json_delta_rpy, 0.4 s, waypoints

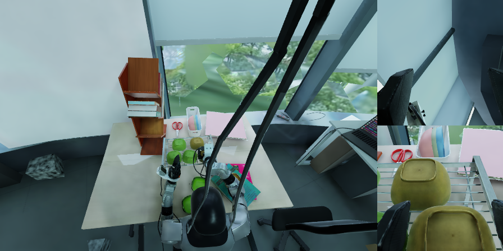R 418 -55 215, 94 3 -34, 3 -100 0, 69. L 291 105 323, 48 -32 82, -87 -8 48, 63. Camera -115 66 1021, 67 -3 -74, -6 -100 -1

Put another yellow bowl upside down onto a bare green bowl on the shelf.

{"right": {"position": {"x": 5.8, "y": -27.3, "z": 30.2}, "rotation": {"roll": 4.8, "pitch": -3.7, "yaw": 6.2}}, "left": {"position": {"x": 0.0, "y": -0.1, "z": 0.0}, "rotation": {"roll": 0.6, "pitch": -0.6, "yaw": 0.3}}}
